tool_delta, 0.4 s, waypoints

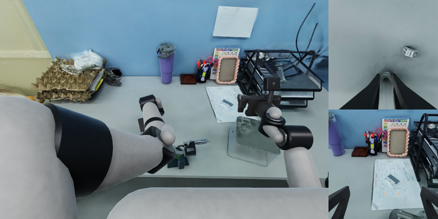R 333 415 476, -1 26 96, 100 0 1, 89. L -75 664 500, -6 98 19, 96 1 28, 16. Base. Camera 678, 0 71 70, 100 1 0

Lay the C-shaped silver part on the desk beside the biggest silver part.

R500501500500499499500 L500504500500500501484 B500500500
